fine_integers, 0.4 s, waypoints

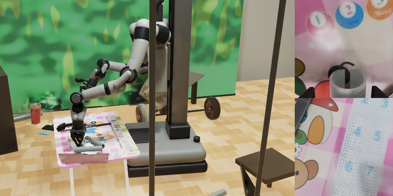R 474 -84 137, 52 23 -82, 41 -91 0, 89. L 487 294 26, 2 0 -100, -13 -99 0, 40. Base. Camera 338 1914 857, -12 -93 -34, -99 13 0
47403,-8421,13715,-28233,-5992,-8779,8929,48713,29438,2561,-31336,2055,-237,3989,0,0,0

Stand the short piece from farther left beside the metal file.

47403,-8443,13741,-28293,-5862,-8750,8929,48568,29344,1332,-31288,2055,-294,3712,-27,-7,5
